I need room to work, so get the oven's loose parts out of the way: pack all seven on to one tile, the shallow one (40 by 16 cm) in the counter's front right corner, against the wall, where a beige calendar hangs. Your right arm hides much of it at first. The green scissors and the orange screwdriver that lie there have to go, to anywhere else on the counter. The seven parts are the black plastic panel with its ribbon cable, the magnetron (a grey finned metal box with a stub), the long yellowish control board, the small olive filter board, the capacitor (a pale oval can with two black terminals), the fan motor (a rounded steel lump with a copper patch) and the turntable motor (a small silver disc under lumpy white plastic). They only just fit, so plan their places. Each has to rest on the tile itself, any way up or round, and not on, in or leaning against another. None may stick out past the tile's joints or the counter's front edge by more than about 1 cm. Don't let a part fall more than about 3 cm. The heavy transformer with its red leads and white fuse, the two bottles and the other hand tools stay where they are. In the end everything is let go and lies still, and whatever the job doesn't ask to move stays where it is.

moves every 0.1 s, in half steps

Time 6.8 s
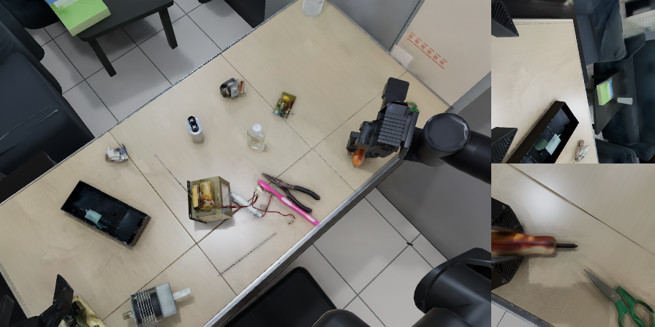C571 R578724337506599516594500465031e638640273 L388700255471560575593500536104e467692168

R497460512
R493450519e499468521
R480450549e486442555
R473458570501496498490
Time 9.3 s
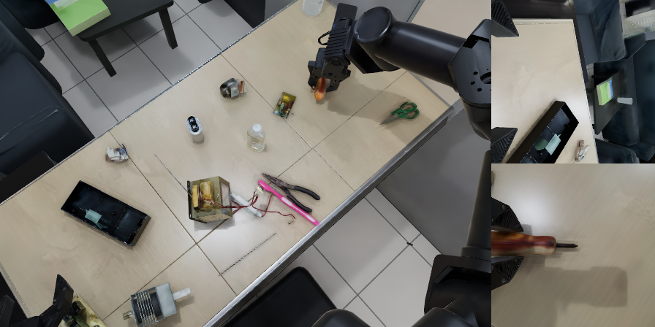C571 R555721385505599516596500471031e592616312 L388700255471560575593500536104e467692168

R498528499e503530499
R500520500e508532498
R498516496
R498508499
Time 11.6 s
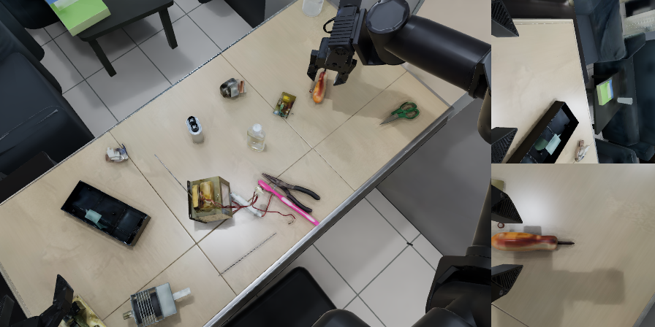C571 R556710384506598516595500469053e600617310 L388700255471560575593500536104e467692168

R546460481501526503500
R571474470500536500500
R579484461500538500500
R588494457499540502500e581516450
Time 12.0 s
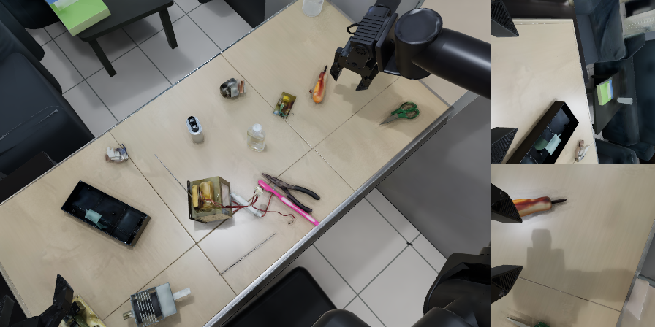C571 R572705378510598514584499445054e615617303 L388700255471560575593500536104e467692168

R588498457501540503500
R591502456499542502500
R592502455499542502500
R590506458500540500500
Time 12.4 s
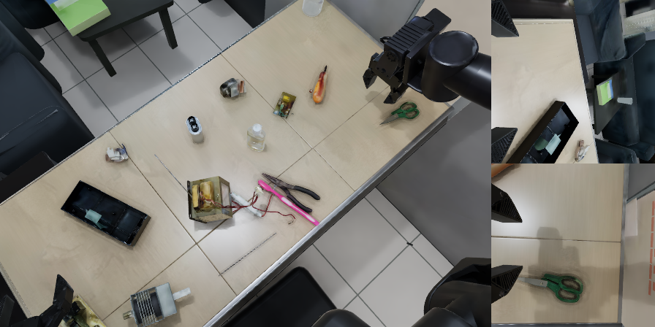C571 R591706369513598511563500422054e628620292 L388700255471560575593500536104e467692168

R590510458500540500500
R573522467500536500500
R559534472498530499500
R530534485498518499500
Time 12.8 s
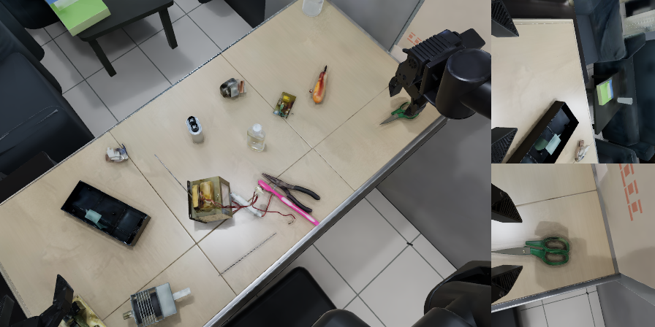C571 R605710364516598508542500409054e633621286 L388700255471560575593500536104e467692168

R514530492500512500500
R504516498500506500500
R500506496
hold
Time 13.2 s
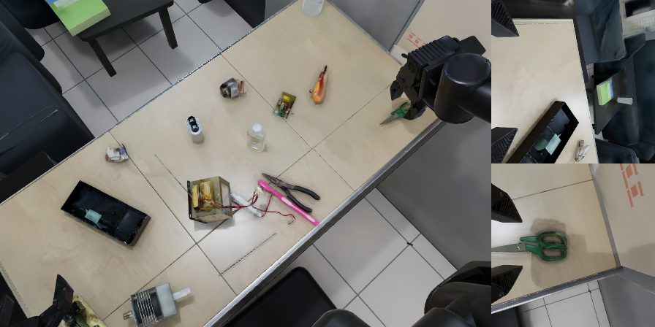C571 R606713363516598507539500408054e633621287 L388700255471560575593500536104e467692168

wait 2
R503512499499504502500
R507524500499506502500
R513536501498508499500
R512544500498508499500
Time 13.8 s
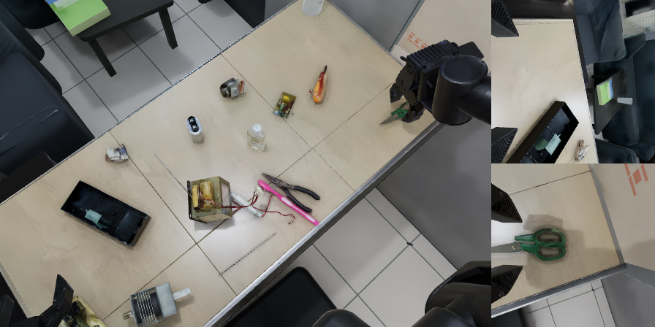C571 R607718363515599506534500406054e632621288 L388700255471560575593500536104e467692168

R509542501
R507536500
R505526499
R504518498
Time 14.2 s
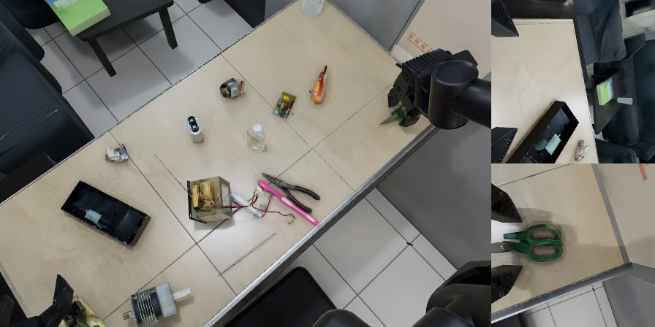C571 R608725363516599505533500406054e630622290 L388700255471560575593500536104e467692168

R502508501
hold
hold
hold
hold
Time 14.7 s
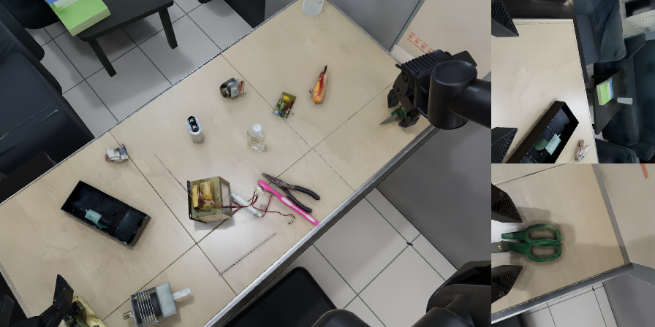C571 R608725363516599505533500406054e629622291 L388700255471560575593500536104e467692168

R500500500500498500460
R500500500500498500460
R502500501501500498460
R500500500501500498471
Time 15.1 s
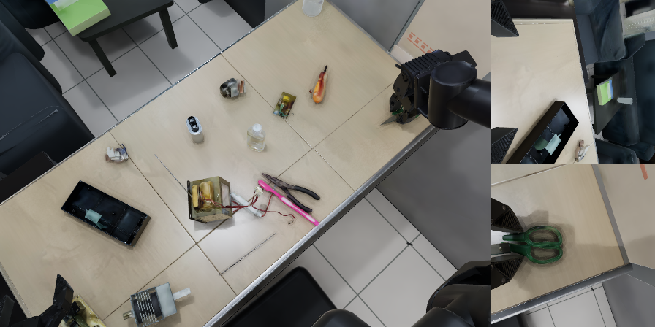C571 R608725364516599506533500406030e629622291 L388700255471560575593500536104e467692168

R498500499500500500471
R498500499500500500471
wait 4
R500488500
R500474500
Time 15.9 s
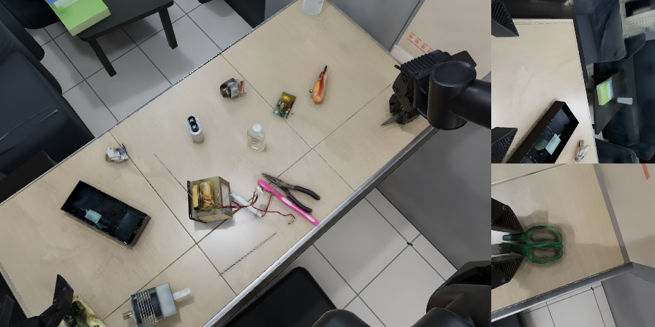C571 R608724363517598505534499406030e630622290 L388700255471560575593500536104e467692168

R500450504502498501490
R499434506
R483424525501494503490
R467420541502488501490
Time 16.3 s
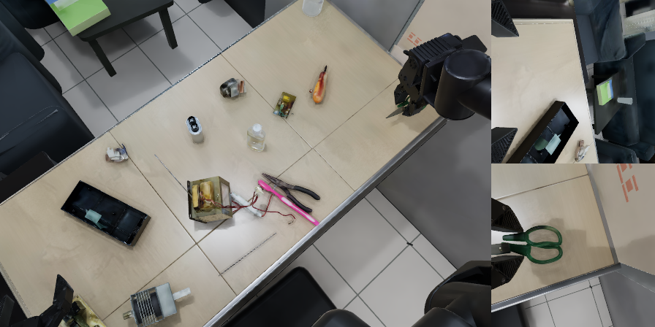C571 R606712365517598505538498407030e630621289 L388700255471560575593500536104e467692168

R448460569504486500490
R431506585503484502490
R431532585500484500490
R438540582499486497490
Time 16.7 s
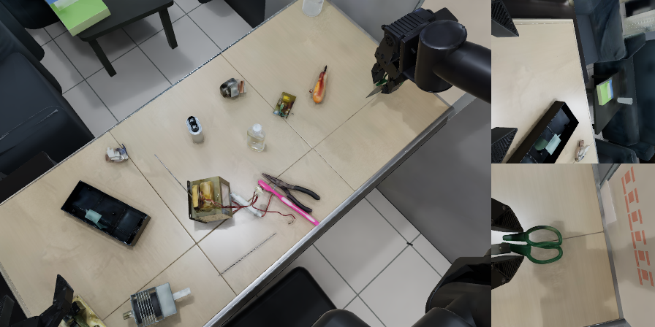C571 R592712381514599508548500412030e617620301 L388700255471560575593500536104e467692168

R449538570499488497490
R454536559499490497490
R471528541500494500490
R476518528500496500490
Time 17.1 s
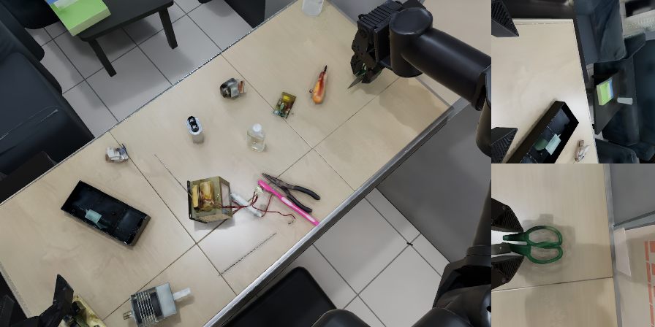C571 R584718392515599509555500416030e602625309 L388700255471560575593500536104e467692168

R494508515
R495502504
hold
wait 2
R502508504
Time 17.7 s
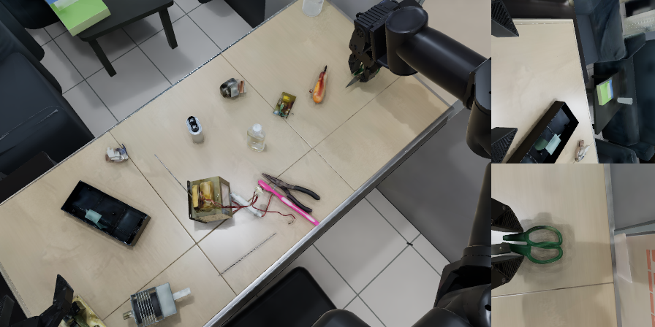C571 R583719393515598509555500416030e599626310 L388700255471560575593500536104e467692168

R504518505
R502526501
R500526500
R500520500
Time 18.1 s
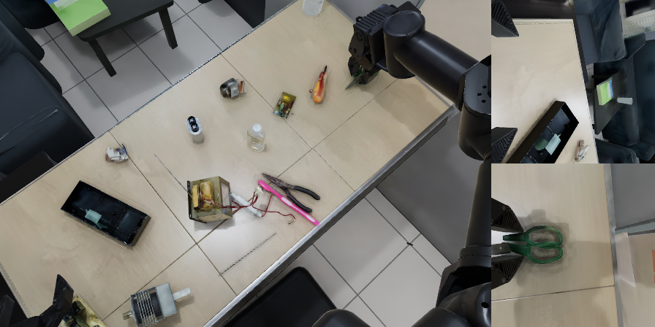C571 R584724394515598509555500416030e597629310 L388700255471560575593500536104e467692168

R498514499e498526496
R498508499e500520496
R496508495
hold
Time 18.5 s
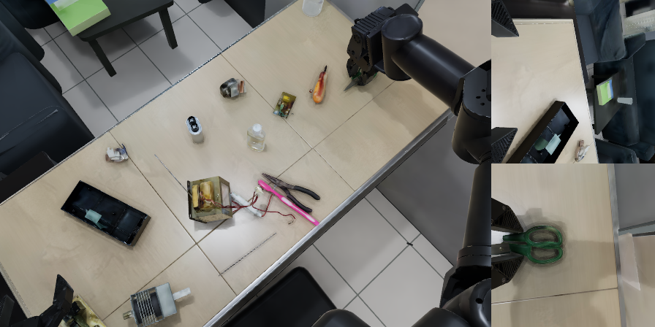C571 R583725394515598509555500416030e597632310 L388700255471560575593500536104e467692168

hold
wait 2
R501500498500500500516
R500498500500500500516
R500490500500500500514
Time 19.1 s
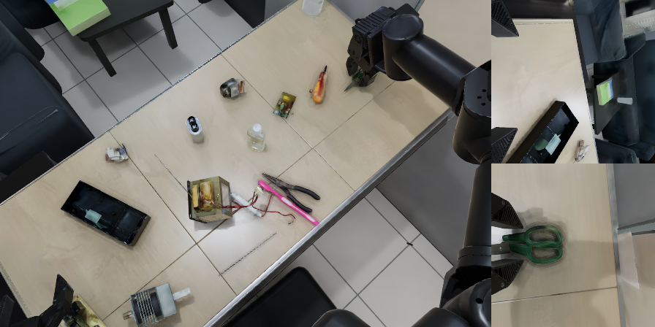C571 R583725394515598509555500416041e597631310 L388700255471560575593500536104e467692168

R500484500500500500506
R499466502e515502495
R498452503e520498493
R493450500
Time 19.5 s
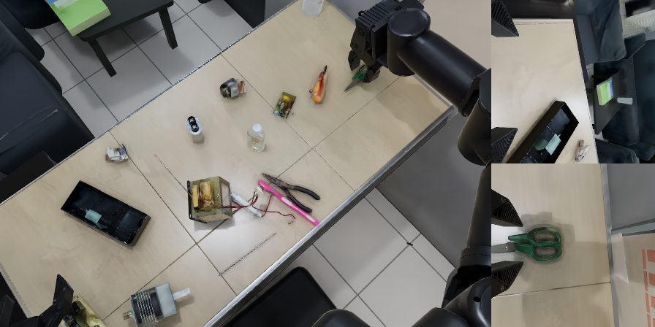C571 R584718393515598509555499416044e600631309 L388700255471560575593500536104e467692168

R497448501
R497464505
R497486505
hold
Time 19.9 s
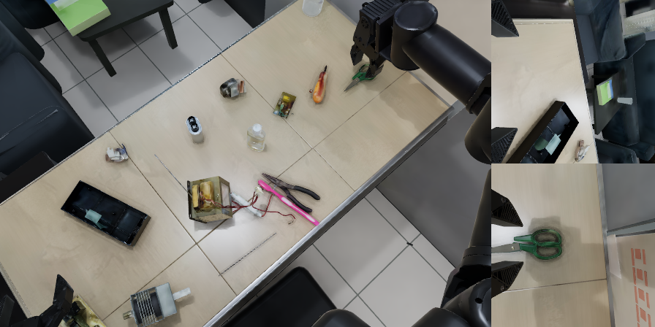C571 R583713394515599509555500416044e602629308 L388700255471560575593500536104e467692168

hold
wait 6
R498486499500498500482
R495474497500496500482
R477460484501484498486
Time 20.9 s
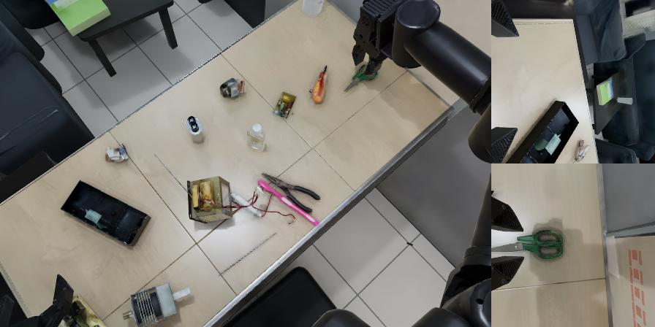C571 R582709393515598509557499418030e604627308 L388700255471560575593500536104e467692168

R459454471502470497495
R436460455504460498500
R423470442505456499500
R414476433507454497500
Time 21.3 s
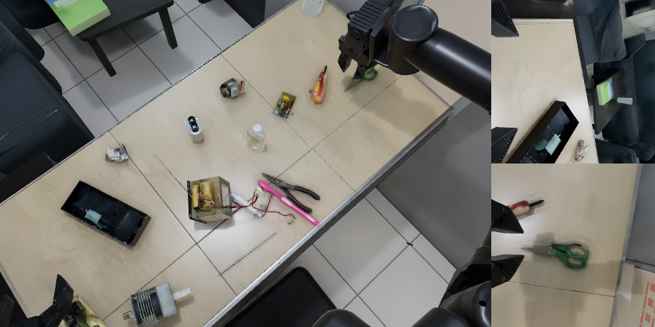C571 R569702383514598517578500438027e611624305 L388700255471560575593500536104e467692168

R414480433505454496500
R413480432504452498500
R414480433505454499500
R414480430505454499500
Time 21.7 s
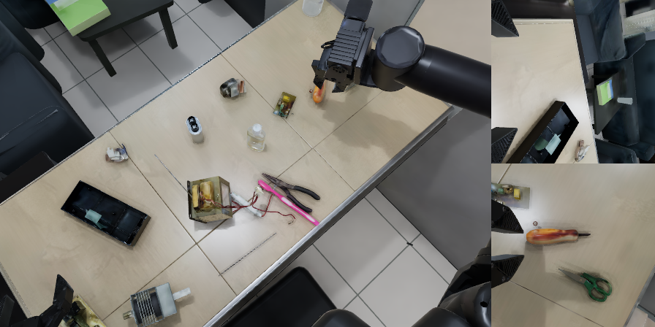C571 R551698369509596525594500467027e614622303 L388700255471560575593500536104e467692168

R410480428505454499500
R409478430507454500500
R406478428507454500500
R404478427507456500500e475484515
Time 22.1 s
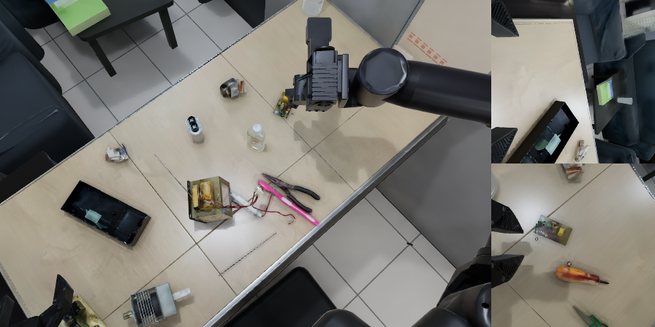C571 R533693355501595531600499499027e612622304 L388700255471560575593500536104e467692168

R406478428506458501500e469480517
R406476430506460501500
R405476429506460501500
R407478426506462501500
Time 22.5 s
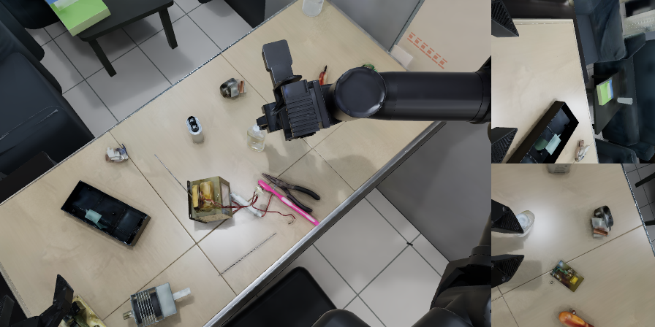C571 R514689340490593534596500528027e605619308 L388700255471560575593500536104e467692168

R407478426508464502500
R407478426507464504500
R407478426505466503500e435468520
R406478428505468503500e429462518
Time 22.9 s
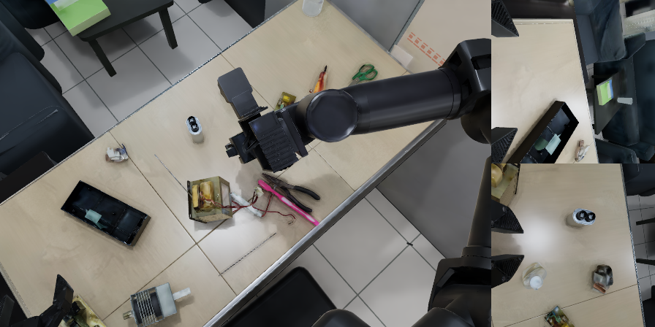C571 R495684325480592535586500550027e593616312 L388700255471560575593500536104e467692168

R407476429507470504500
R408478427507472504500
R407480426505472503500
R407478426504474505500e414464500
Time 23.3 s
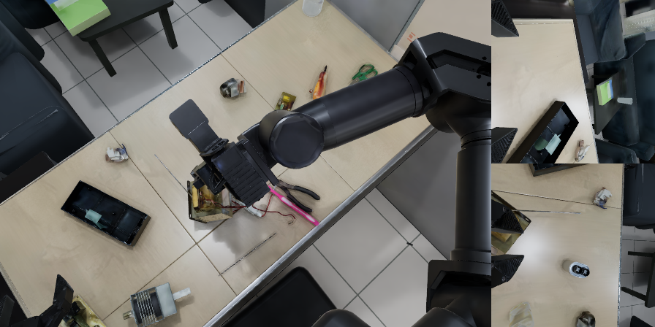C571 R476680310470589533575500567027e576612314 L388700255471560575593500536104e467692168

R406476428506476506500e415458494
R410476433507478504500
R407480429504480505500
R405502437503480507500
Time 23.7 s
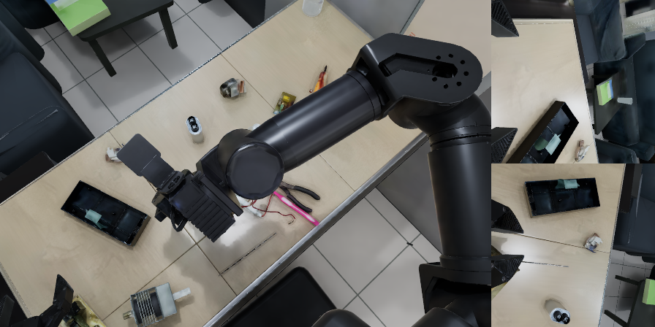C571 R457676296461587532563500577027e559607312 L388700255471560575593500536104e467692168

R405522444503480507500e414496477
R427558471502484504500e434510482
R445576495505486503500
R462592510502488501500
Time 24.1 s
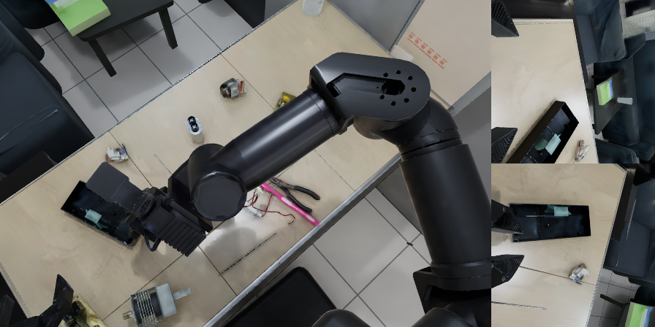C571 R441686292453583529553500585027e547610309 L388700255471560575593500536104e467692168

R468596511502488501500
R477586515502490501500
R482576508500490500500
R486554508500494500500
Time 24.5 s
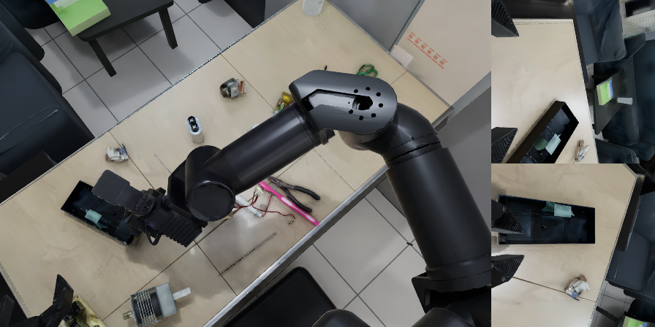C571 R435701295449582527547500588027e543616307 L388700255471560575593500536104e467692168

R491540504
R496522500
R499510497e502514501
R501504498e503510502
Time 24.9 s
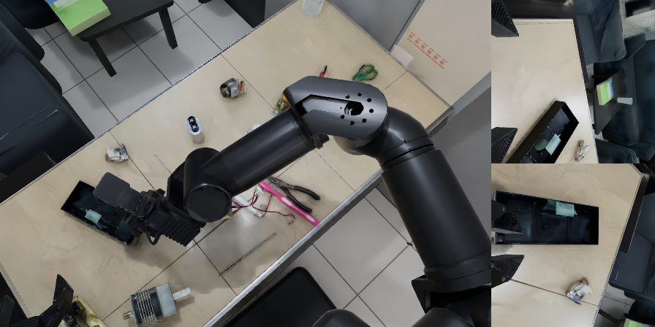C571 R434704295449582526546500589027e541619307 L388700255471560575593500536104e467692168

R501504498
hold
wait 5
R495512501500498500500
R488522505
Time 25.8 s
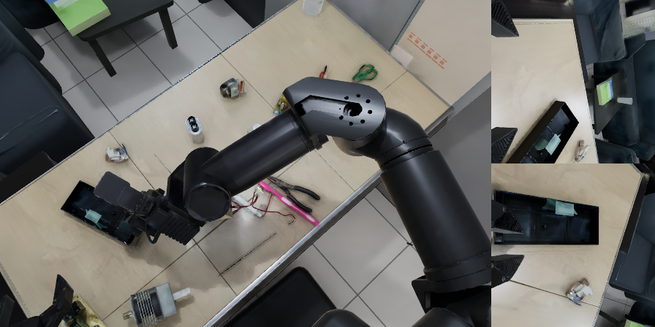C571 R434706295449582526546500589027e541620306 L388700255471560575593500536104e467692168

R484536507
R480544507500498500500
R482548508
R483548509
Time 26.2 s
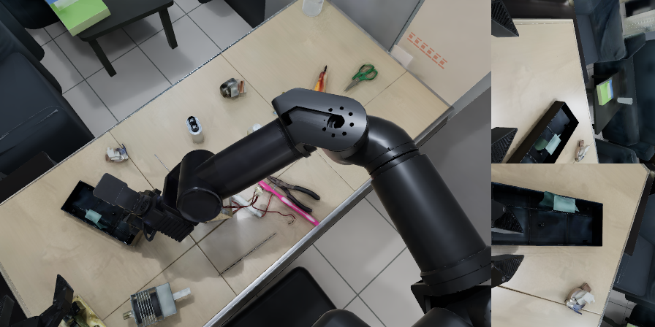C571 R430714297449582525545500589027e537625304 L388700255471560575593500536104e467692168

R484544507e487540487
R487538506e491540488
R491528499
R492518498
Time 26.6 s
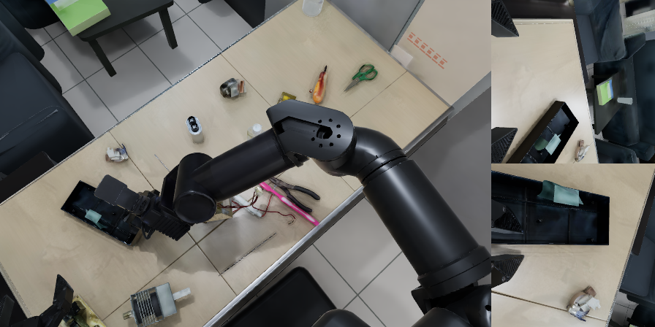C571 R427721299449582526545500589027e535630302 L388700255471560575593500536104e467692168

R494508499
hold
hold
hold
hold
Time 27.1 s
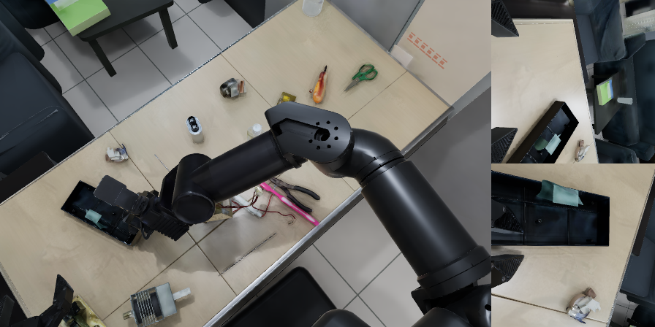C571 R427722299449582526545500589027e535631302 L388700255471560575593500536104e467692168

R500500500500498500473
R500500500500498500473
R501498503500500500483
hold
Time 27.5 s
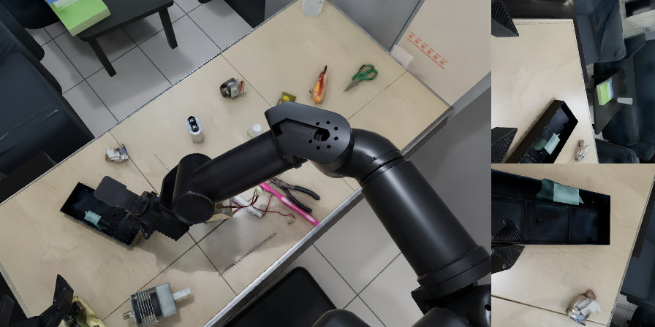C571 R427722298449582525544500590002e535631302 L388700255471560575593500536104e467692168

hold
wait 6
R501488498
R501474498
R497450501
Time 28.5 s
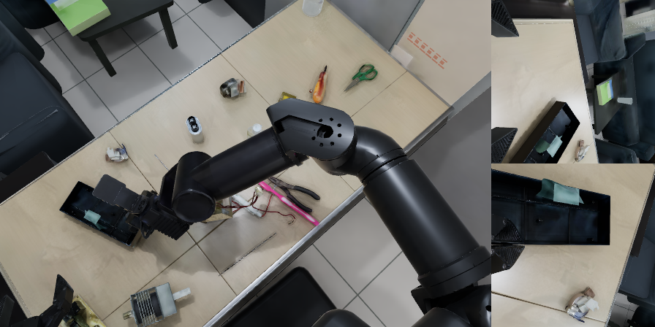C571 R427719298449583525544500590002e535629302 L388700255471560575593500536104e467692168

R496434502502502501499
R495416501502506501499
R496406500501508503499e511474509
R493400500501508503499e511474509
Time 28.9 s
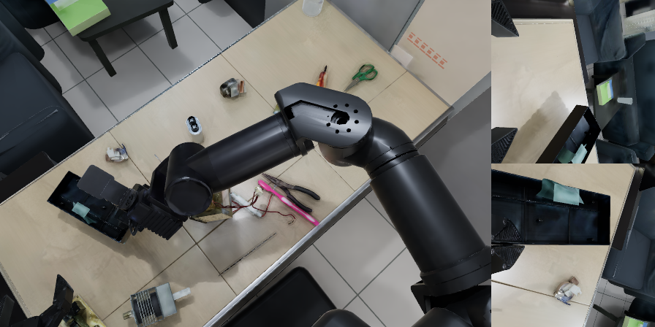C571 R428702299451583528549499587002e537622304 L388700255471560575593500536104e467692168

R496404500499510502499
R494402499501510503499
R495402501501510503499
R507406504501508503499
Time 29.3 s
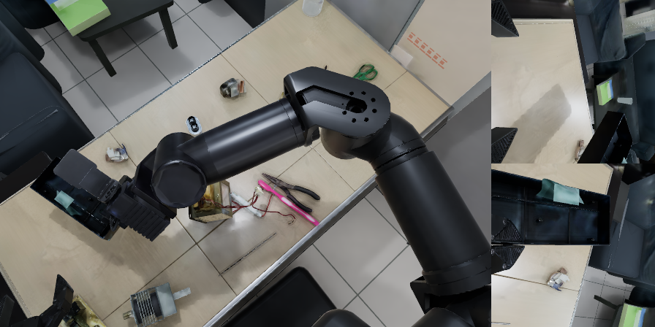C571 R428684299453583531555500583002e539616305 L388700255471560575593500536104e467692168

R521406508501510503499
R558434516502512501499
R586458523501512503499
R605494527500514500499
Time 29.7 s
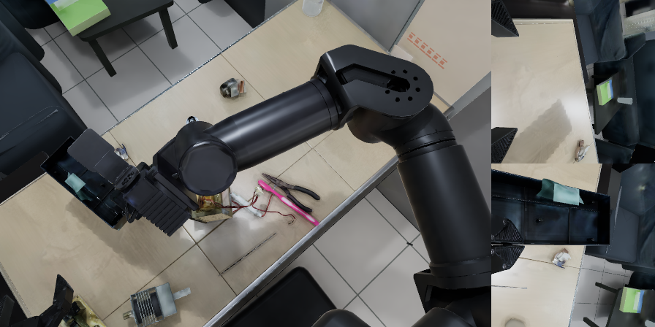C571 R442672303456582536563500578002e550611310 L388700255471560575593500536104e467692168

R609510528500516500499
R612522522498516499499e597500520
R615524526500518500499e599494514
R614520528500518500499
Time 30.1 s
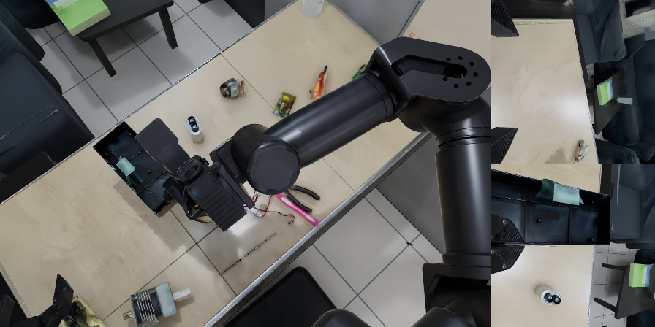C571 R465675308460582541572500569002e570612314 L388700255471560575593500536104e467692168

R615520526500518500499
R615522526500520500499
R616526524498522499499e598500488
R616524524498522499499e595496482
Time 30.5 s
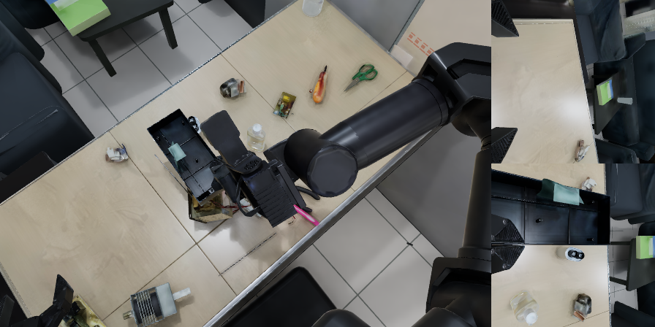C571 R488680314467582547582500557002e590614312 L388700255471560575593500536104e467692168

R614518528500522500499
R614520528500526500499
R615522526500528500499
R615524522498528499499
